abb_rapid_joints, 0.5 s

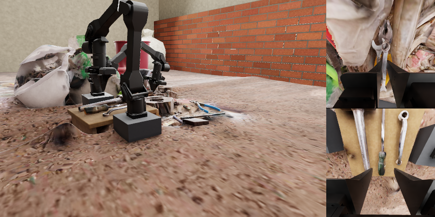R joints 103 82 57 -67 -4 95, -64 -23 318, -7 -4 -100, 14 -99 3, 51. L joints 11 147 120 -72 -8 -2, 436 349 192, -18 10 -98, 20 -97 -14, 7. Camera -360 -952 480, 54 80 -27, 83 -56 0
T_ROB_R: MoveAbsJ [102.7,81.9,57.2,-66.7,-4.4,94.8], vmax, fine, tool0;
T_ROB_R: g_MoveTo 50.7;
T_ROB_L: MoveAbsJ [11.1,147.3,120.2,-71.9,-7.7,-1.7], vmax, fine, tool0;
T_ROB_L: g_MoveTo 7.4;

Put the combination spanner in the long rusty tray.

T_ROB_R: g_MoveTo 50.3;
T_ROB_L: MoveAbsJ [10.9,148.2,119.5,-70.4,-7.6,-2.0], vmax, fine, tool0;
T_ROB_L: g_MoveTo 0.0;
